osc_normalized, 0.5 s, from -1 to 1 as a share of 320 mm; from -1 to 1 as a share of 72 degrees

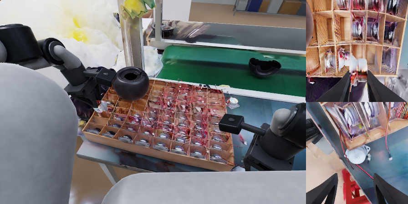R 205 -180 89, 0 0 -100, 76 -65 0, 49. L 398 243 112, -5 -24 -97, -97 23 0, 22. Base. Camera 62 60 459, 70 0 -72, -1 -100 -1

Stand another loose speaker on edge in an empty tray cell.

[-0.010, -0.009, -0.202, 0.003, 0.013, -0.008, -0.12, 0.000, 0.000, 0.000, 0.000, 0.000, 0.000, 0.79, 0.000, 0.000, 0.000]
